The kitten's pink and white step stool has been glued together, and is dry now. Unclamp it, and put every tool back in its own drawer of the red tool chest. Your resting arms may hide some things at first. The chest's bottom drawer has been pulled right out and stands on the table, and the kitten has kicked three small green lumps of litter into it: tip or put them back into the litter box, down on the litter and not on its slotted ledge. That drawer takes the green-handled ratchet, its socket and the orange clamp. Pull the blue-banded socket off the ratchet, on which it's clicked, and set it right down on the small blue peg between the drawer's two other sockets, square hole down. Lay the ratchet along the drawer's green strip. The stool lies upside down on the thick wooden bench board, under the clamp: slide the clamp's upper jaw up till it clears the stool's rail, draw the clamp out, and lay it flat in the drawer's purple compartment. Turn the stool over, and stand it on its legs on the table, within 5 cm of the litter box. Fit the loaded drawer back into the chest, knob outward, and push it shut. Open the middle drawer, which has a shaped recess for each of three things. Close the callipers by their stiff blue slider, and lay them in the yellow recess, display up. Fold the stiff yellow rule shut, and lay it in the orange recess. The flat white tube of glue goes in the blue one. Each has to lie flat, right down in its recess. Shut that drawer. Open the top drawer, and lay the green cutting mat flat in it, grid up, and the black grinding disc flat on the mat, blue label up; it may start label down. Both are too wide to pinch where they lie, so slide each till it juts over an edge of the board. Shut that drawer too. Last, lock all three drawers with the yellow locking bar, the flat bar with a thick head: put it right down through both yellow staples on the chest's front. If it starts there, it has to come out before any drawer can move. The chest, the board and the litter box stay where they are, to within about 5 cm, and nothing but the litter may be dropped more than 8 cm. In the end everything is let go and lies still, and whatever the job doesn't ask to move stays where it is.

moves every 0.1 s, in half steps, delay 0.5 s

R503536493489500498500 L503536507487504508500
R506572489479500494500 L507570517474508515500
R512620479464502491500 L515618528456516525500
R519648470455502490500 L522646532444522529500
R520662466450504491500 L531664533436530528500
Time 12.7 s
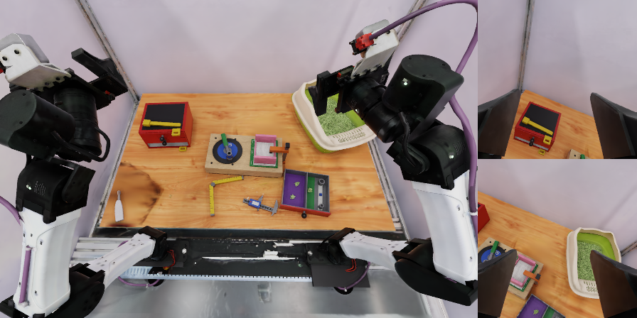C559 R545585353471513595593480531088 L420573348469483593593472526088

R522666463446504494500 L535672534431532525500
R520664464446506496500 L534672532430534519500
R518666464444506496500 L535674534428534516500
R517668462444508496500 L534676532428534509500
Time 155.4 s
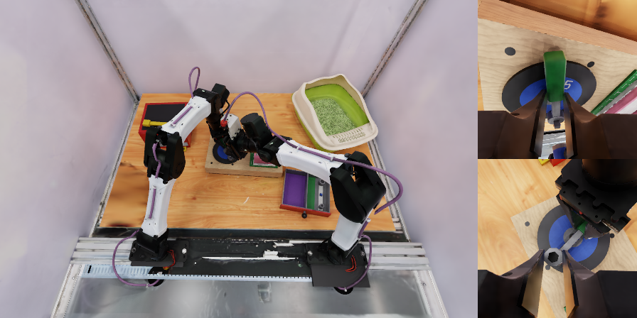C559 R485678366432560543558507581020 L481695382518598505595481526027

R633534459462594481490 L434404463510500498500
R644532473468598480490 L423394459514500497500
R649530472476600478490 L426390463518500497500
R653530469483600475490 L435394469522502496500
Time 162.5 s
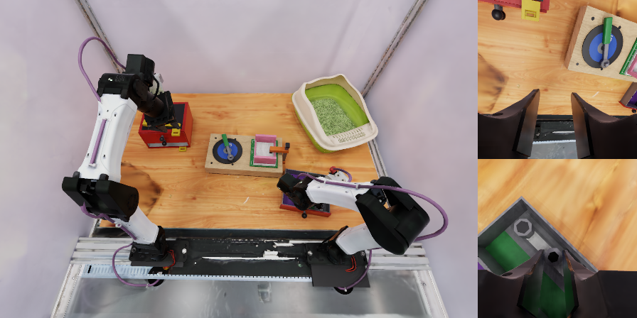C559 R575704334571552547555500416020 L438648368510591540597482517040

R498506500
R500506500
R498506500
R498506500
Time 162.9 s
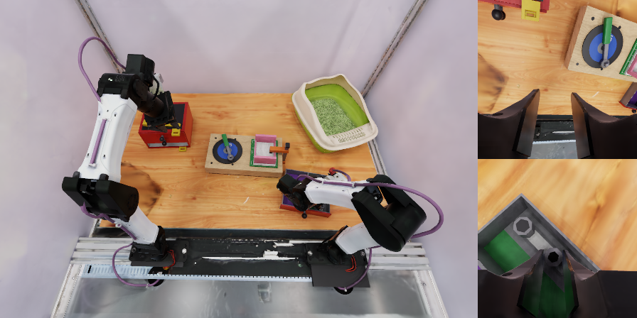C559 R575705334571552547555500416020 L438648368510591540597482517040

R500506500
R500504500
R500500500
R500500498498500500514
R500500500498500500509
R498500500498500500508
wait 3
R500468502
R498438502
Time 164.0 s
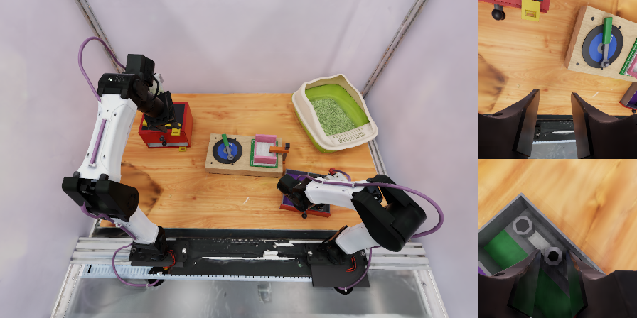C559 R575706334571552547555500416029 L438648368510591540597482518040

R470420516494492503500
R442412529489486506500
R423434535481480506500
R416458530472474505500
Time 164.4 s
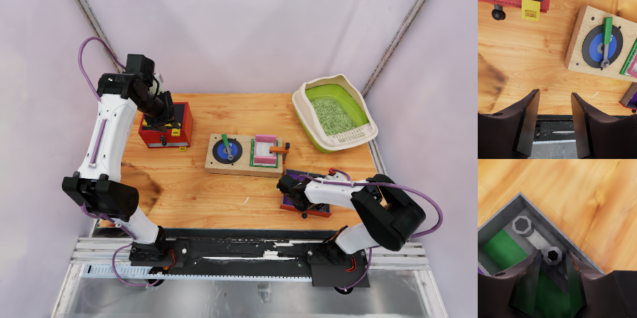C559 R575706334571553546555499416029 L438648368510591540597482518040

R421478525470474502500
R423482523470474504500
R412468531472470505500
R399456537471464507500
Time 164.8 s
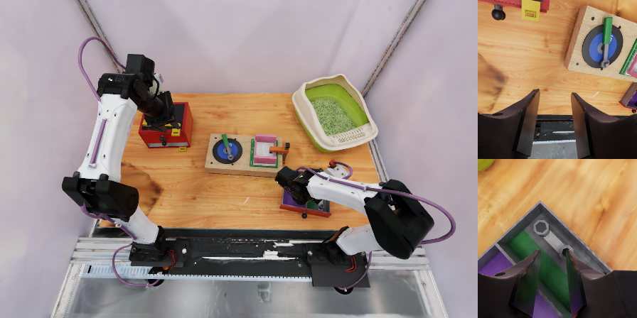C559 R566694340566557549559502419029 L438648368510591540597482518040

R403452536475464507500
R414458530477466506500
R421460525476466504500
R417460526476464504500
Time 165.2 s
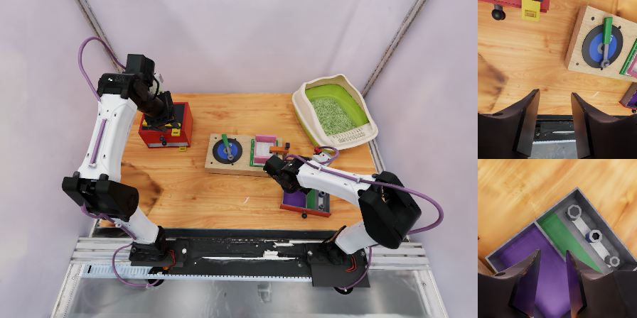C559 R556692344560564549566495425029 L438648368510591540597482518040

R405454534479460506500
R395452536479454506500
R406460532481456506500
R417470526485460505500
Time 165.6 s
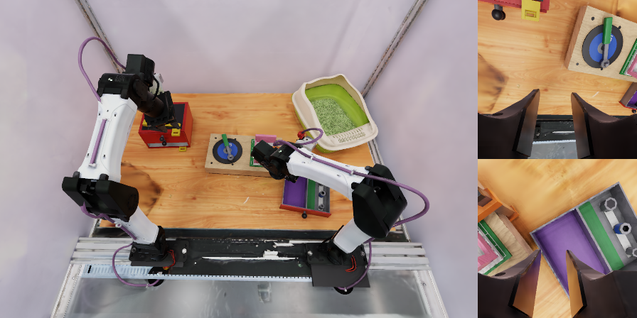C559 R542686351549571550577493436029 L438648368510591540597482518040

R421478523485460505500
R414480528487458505500
R410478531489458506500
R414480528491460506500
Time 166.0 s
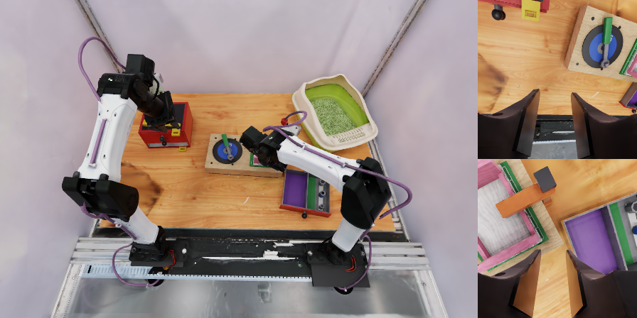C559 R528679358537577552587491451029 L438648368510591540597482518040

R397488536493450507500
R373494548494442511500
R349502561496430513500
R332506568499424516500
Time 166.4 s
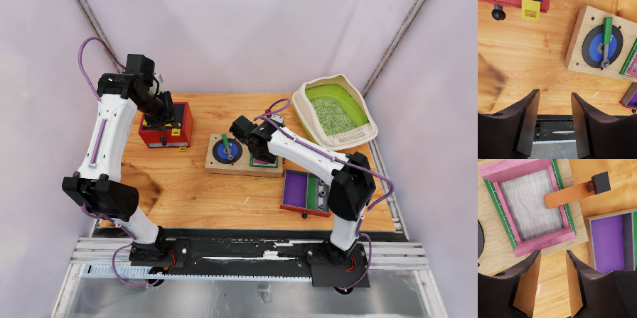C559 R517678363527582551594490466029 L438648368510591540597482518040

R347502561503428516500
R363494552507434515500
R406484532507452513500
R438476518508468513500
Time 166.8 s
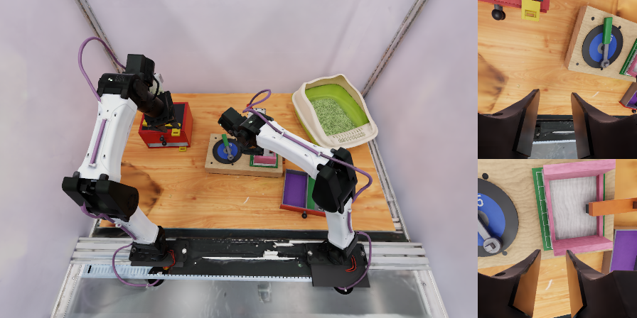C559 R502679369514585551599491488029 L438648368510591540597482518040

R461472507508480511500
R469472508508488511500
R471472507508490511500
R471472507508492511500
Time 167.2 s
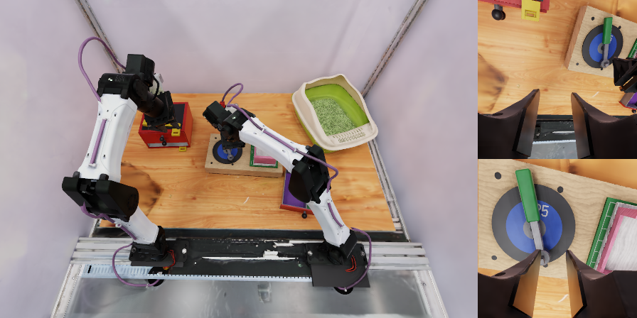C559 R484684377495587550598496518029 L438648368510591540597482518040

R473472509508494511500
R479474508508496509500
R487482507505498505500
R496492503
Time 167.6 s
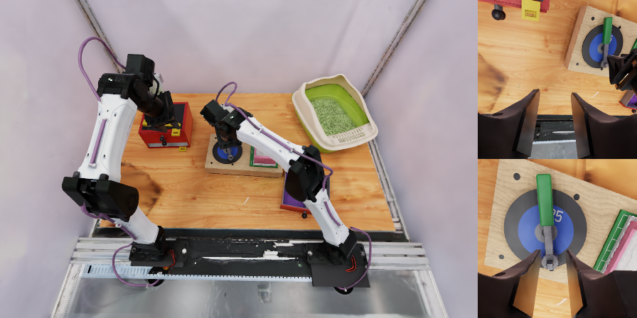C559 R483684377492587549597496522029 L438648368510591540597482518040

R502496502
hold
R504504499
R504504497
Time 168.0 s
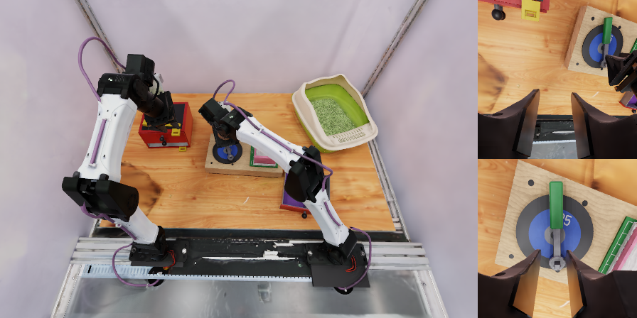C559 R479681377487585551597499525029 L438648368510591540597482518040

R504504497
R504504499
R504502499
R504502497
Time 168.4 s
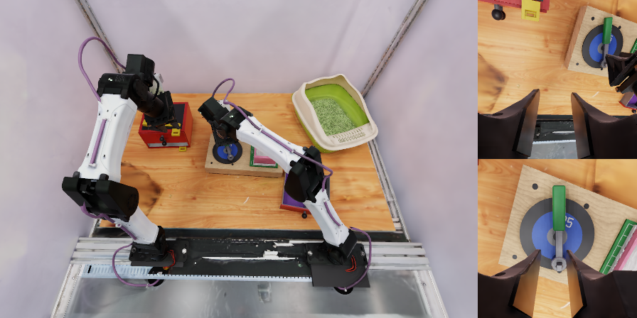C559 R479680378487584552597500526029 L438648368510591540597482518040

R504502497
R504502497
R504502497
R504502499
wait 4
R502520502
R504534501
R506548501
R504532501
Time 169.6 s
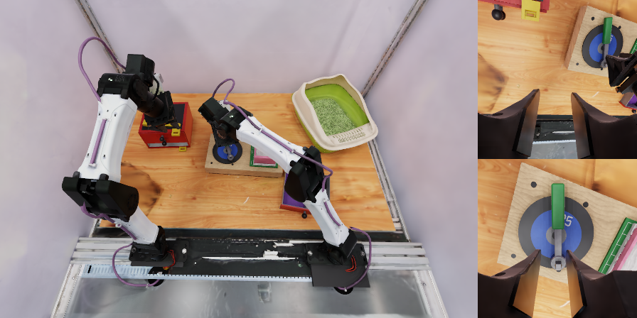C559 R479680377487585551597499526029 L438648368510591540597482518040

R498508509508500509500
R494490513510500512500
R496490511510500510500
R498488511508500511500
R498488511508498509500
R502488510508498509500
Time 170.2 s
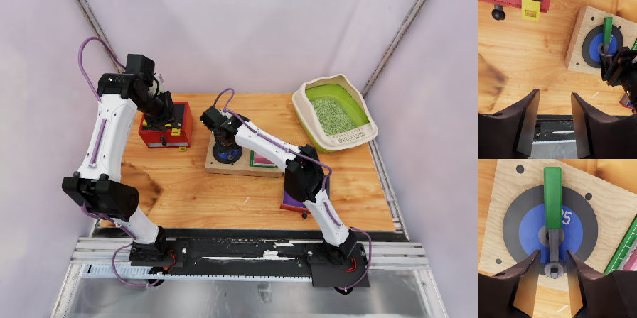C559 R481691376491587548597496526029 L438648368510591540597482518040

R499492506508498509500
R501492504505498507500
R501492504505498505500
R501492504
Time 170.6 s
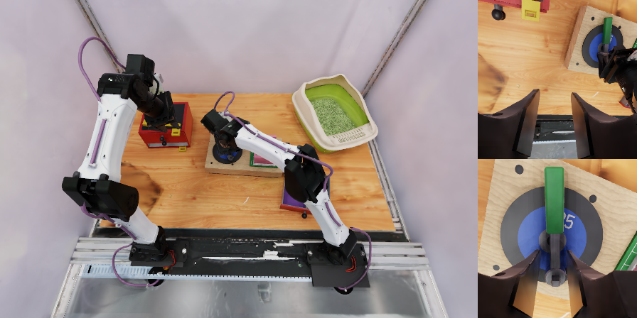C559 R481693376490586549597497526029 L438648368510591540597482518040

R501492504
R503492504
R505492503
R502492502
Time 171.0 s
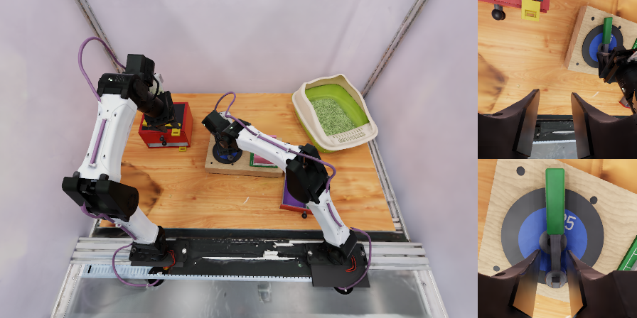C559 R480693376488585551597498526029 L438648368510591540597482518040

R502492502
R500492502
R500492500
R500492502
